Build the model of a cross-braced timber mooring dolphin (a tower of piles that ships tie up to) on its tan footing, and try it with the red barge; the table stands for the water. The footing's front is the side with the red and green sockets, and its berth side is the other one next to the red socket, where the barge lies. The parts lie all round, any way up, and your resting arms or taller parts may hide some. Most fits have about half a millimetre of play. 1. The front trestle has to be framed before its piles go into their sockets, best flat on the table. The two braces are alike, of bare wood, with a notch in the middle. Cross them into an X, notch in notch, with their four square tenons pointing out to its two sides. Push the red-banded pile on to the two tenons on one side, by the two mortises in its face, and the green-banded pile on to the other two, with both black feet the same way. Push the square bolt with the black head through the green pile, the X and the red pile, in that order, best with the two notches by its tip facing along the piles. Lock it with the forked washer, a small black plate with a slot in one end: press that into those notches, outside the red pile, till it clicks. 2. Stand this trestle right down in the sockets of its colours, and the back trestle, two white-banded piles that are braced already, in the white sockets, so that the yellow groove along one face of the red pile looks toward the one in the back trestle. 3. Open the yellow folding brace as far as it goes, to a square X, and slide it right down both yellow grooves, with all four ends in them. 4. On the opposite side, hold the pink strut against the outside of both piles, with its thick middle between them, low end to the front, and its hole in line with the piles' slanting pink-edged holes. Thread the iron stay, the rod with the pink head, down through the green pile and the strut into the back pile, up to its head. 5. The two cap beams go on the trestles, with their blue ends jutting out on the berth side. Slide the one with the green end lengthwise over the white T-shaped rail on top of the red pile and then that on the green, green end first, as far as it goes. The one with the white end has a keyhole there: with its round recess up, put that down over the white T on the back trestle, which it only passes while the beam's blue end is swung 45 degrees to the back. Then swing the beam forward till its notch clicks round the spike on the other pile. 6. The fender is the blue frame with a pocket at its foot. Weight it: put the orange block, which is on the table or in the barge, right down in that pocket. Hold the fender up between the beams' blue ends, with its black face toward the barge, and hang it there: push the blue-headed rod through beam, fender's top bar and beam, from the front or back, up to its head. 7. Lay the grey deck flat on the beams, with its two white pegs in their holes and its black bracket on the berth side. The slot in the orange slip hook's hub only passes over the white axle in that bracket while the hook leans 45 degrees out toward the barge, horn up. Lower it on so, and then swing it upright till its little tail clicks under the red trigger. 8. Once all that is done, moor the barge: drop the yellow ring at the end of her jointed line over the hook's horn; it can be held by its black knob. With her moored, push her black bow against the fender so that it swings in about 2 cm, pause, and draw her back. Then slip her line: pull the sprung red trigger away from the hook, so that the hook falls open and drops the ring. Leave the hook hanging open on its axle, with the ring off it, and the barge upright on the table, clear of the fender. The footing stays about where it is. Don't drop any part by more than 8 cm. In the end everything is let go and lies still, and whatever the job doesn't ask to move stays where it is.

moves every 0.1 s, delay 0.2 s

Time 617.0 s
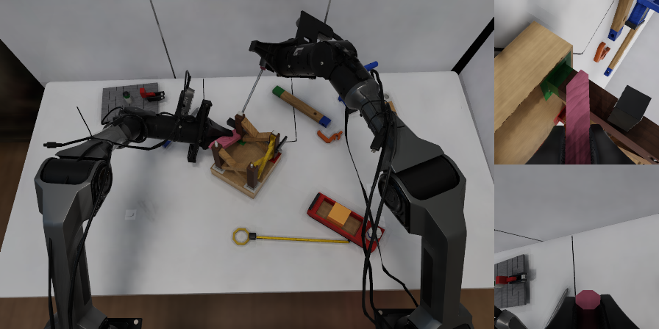C564 R512663393451568555581559499013 L490697364591541509531420551013

R497503496
R497502496
R497502496
R496503496
R496502496501500500500
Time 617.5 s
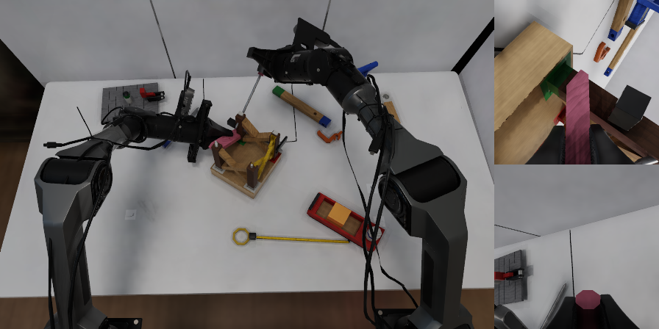C564 R510665391451568555581559499013 L490697364591541509531420551013

R496503496
R497503496
R498502497
R497502496
R497503496
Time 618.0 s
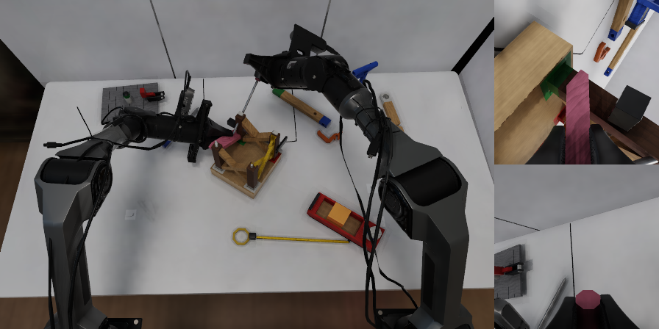C564 R509667389451568555581559499013 L490697364591541508531420551013

R497503496
R498504496
R498504496
R498504496
R497504496
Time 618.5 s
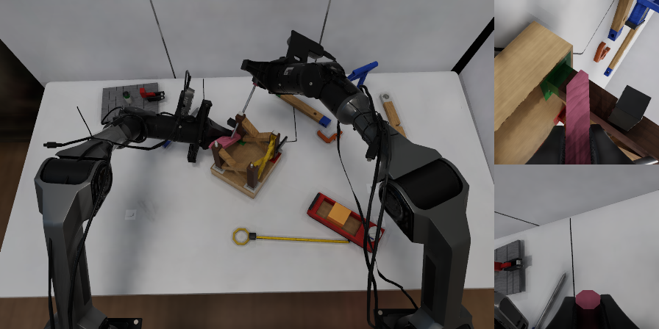C564 R507669387451568555581559499013 L490697364591541508531420551013

R497505495
R497504496
R497504495
R496505495
R497505495
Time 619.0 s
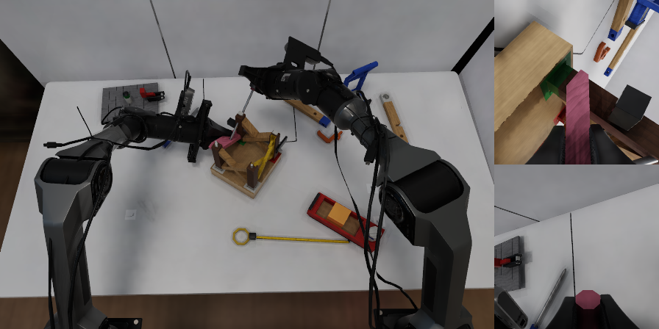C564 R506670385451568555581559500013 L490697364591541508531420551013

R497504495
R497504495
R497503496
R497503496
R497503496
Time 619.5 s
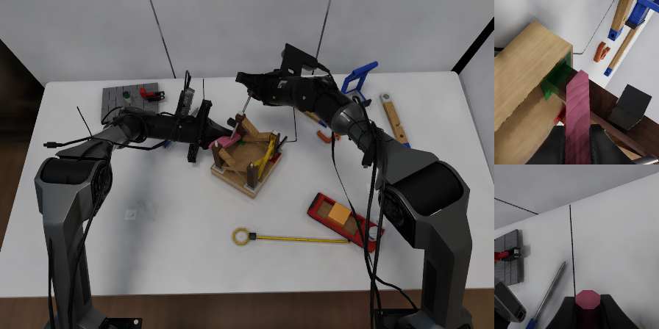C564 R504673382451568555581559499013 L490697364591541508531420551013

R497503496
R497503496
R498503496
R498503497501501500500
R497504496
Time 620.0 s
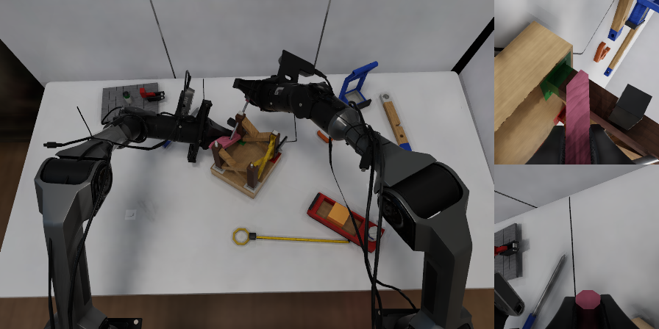C564 R503675380451568555581559499013 L490697364591541508531420551013

R497504496
R497505495
R496504495
R496504495
R496504495
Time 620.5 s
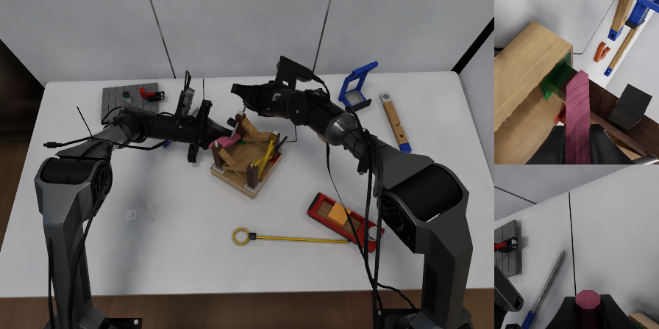C564 R502677378451568555581559499013 L490697364591541508531420551013

R496505494
R496506494
R496505495
R497504496
R497504496
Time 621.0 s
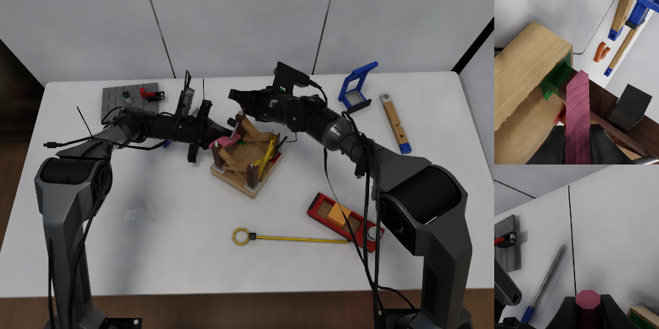C564 R500678376451568556581559499013 L490697364591541509531420551013

R497504496
R497504496
R497504496
R497504496
R497504497
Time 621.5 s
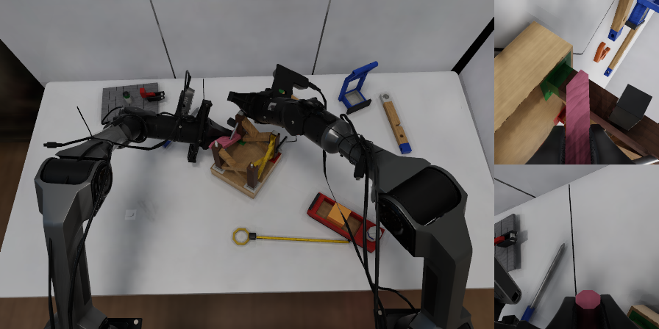C564 R500679376452567556581559499013 L490697364591541509531420551013

R498503497
R498503497
R498503497
R498503497
R498503498
R498503498
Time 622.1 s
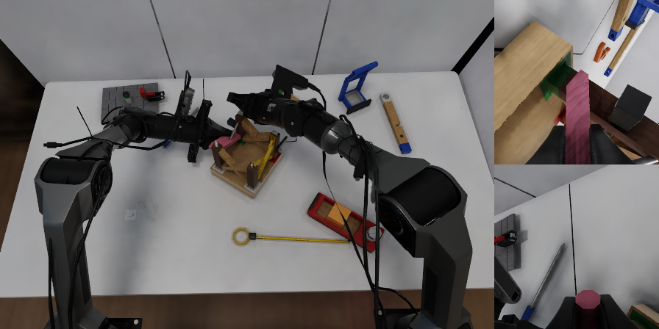C564 R500679376452567556581559499013 L490697364591541509531420551013

R498502498
R499502498
R499503498
R499502498
R499502498
R500501499499499500520 L500500500500500500520
R500500499500500500520 L500500500500500500520
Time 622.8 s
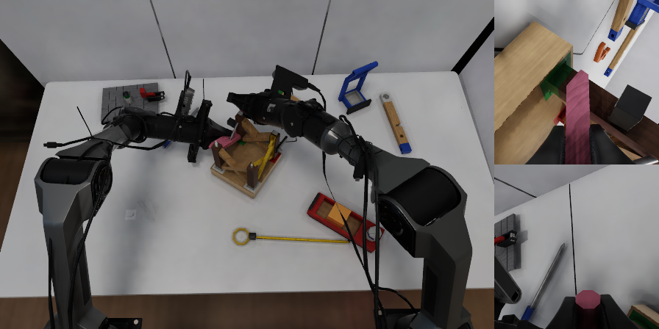C564 R500679376452567557581559499013 L490697364591541509531420551013

R502499502501500500511 L500500500500500500515
R506497507 L497500502
R512489506 L489497502
R517482503503502500500 L482495501
R520477499503502500500 L478493500
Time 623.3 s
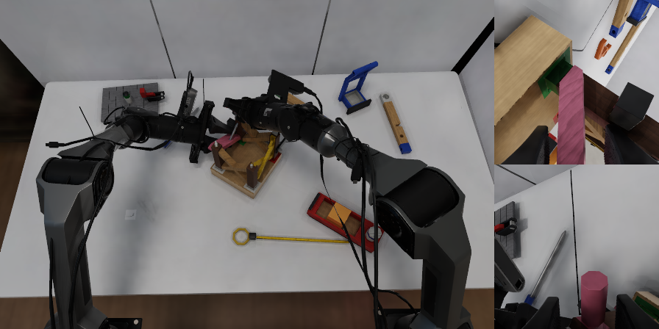C564 R498681373451568554581559499032 L491697363591541507532420551032

R521475497503502501500 L475493499
R528476496505503498500 L472491496499500502500
R537477497507503496500 L468488494499500503500
R548476510514504492500 L461482490501499507500
R556474525521504488500 L456477487503498511500
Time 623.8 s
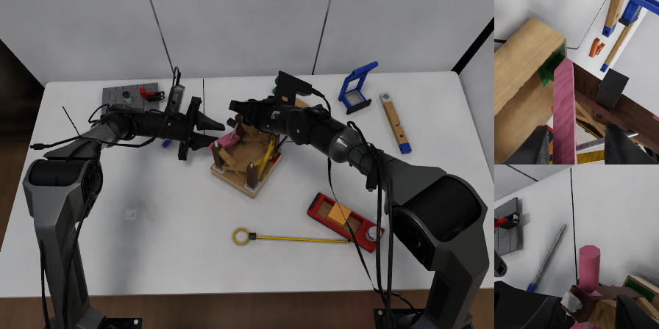C564 R504675367452569554582557500032 L482692363591540509531419550032

R555469542528502487500 L450472480506498516500
R551464551532500487500 L445469475507498519500
R539463554533494488500 L442468469509498523500
R530464553533490488500 L440469466511497526500
R519476548529484488500 L440472462513497530500
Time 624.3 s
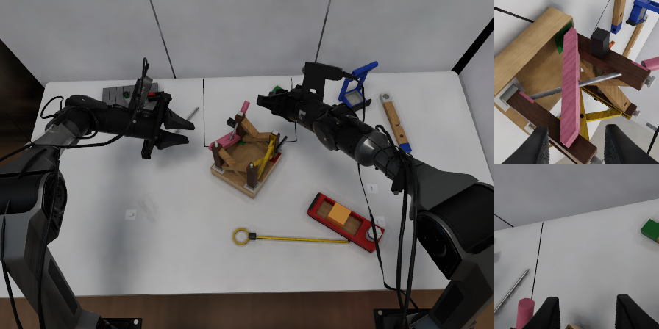C564 R520668377462558572590542514032 L466679356583554513544422544032

R513483544526480489500 L440473461514496532500
R510500536519475489500 L439475460515495534500
R509514530514472487500 L438475459516495534500
R516536523507472486500 L437474460517494536500
R523552517503472485500 L437473460518493537500
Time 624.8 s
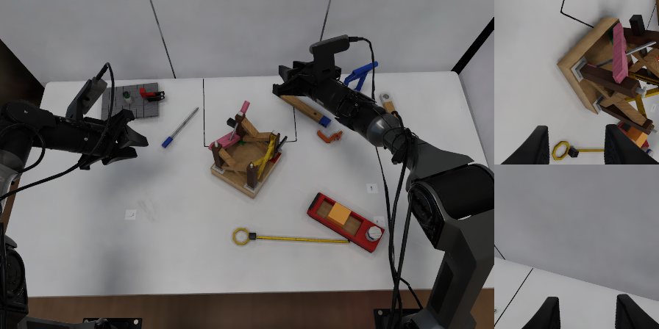C564 R524667394447540575584516552032 L442661336551581529575441530032

R529556514501477486500 L438471462519491537500
R532553513500483488500 L439469463520491536500
R526542511501490493500 L445470468519491533500
R520533510502495497500 L450470472518491530500
R514515508504498500500 L458474480516491525500
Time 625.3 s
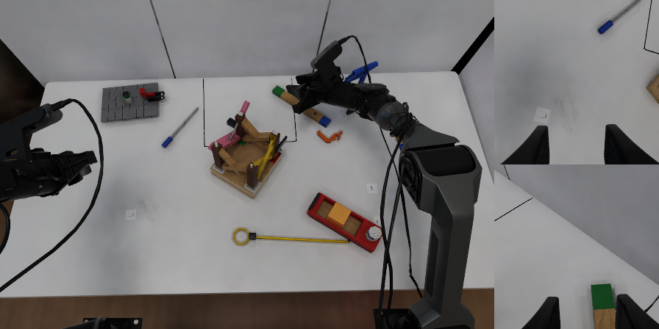C564 R531693398434551555566504575032 L420647318506585553594478525032

R511501508504500501500 L464475485514492522500
R511490509504501501500 L475484493510494514500
R512488509504502501500 L485491499506496508500
R512488509504502501500 L492497502503498503500
R512489509504502501500 L494499503502498502500
